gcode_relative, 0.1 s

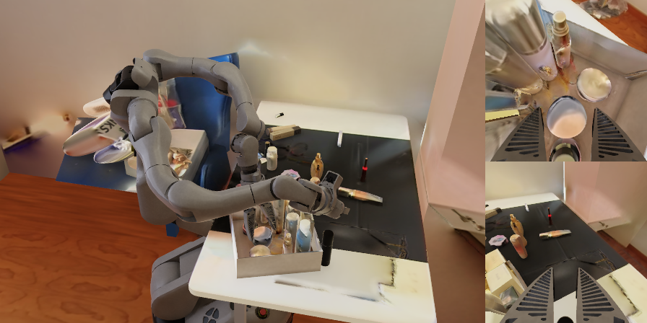R 625 -359 209, 54 54 -64, 70 -71 0, 41. L 378 -286 63, 15 -29 -95, -89 -45 0, 92. Camera 123 -1543 1248, 12 82 -56, 99 -14 0

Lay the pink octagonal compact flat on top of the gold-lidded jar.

T1 G91 G1 X0.0 Y0.0 Z0.0 A0.0 B0.0 C0.0 S42.0
T2 G91 G1 X-0.6 Y1.3 Z17.2 A0.1 B-0.2 C0.0 S93.0
